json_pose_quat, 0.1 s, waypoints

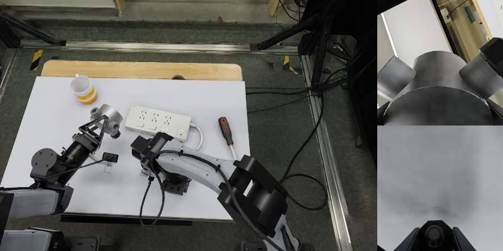R 196 -35 34, -7 -26 -96, 96 -27 0, 27. L 336 205 153, 87 -50 -2, 17 34 -93, 72. Camera 15 -43 832, 43 0 -90, 3 -100 1
{"right": {"position": [0.196, -0.035, 0.034], "rotation": [0.085, 0.788, 0.600, -0.109], "gripper": 0.027}, "left": {"position": [0.336, 0.205, 0.153], "rotation": [0.460, -0.233, 0.675, -0.527], "gripper": 0.072}}

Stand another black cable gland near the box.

{"right": {"position": [0.178, -0.056, 0.024], "rotation": [0.110, 0.780, 0.597, -0.153], "gripper": 0.014}, "left": {"position": [0.336, 0.205, 0.154], "rotation": [0.460, -0.232, 0.676, -0.527], "gripper": 0.055}}
